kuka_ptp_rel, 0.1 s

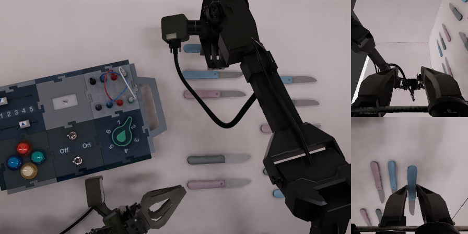R joints 12 50 -28 -2 70 -77, 530 -175 54, -2 0 -100, 100 1 -2, 19. L joints -60 22 60 0 -83 -90, 218 -78 196, 51 -86 1, 0 -2 -100, 44. Camera 301 -4 844, 8 -11 -99, -4 -99 11

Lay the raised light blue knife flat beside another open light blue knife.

R: PTP_REL {A1 -0.17, A2 0.49, A3 -0.16, A4 0.29, A5 -0.35, A6 -0.23}
R: GRIP(0.0)
L: PTP_REL {A1 -0.21, A2 -0.01, A3 -0.03, A4 -0.21, A5 0.05, A6 0.03}
L: GRIP(44.2)
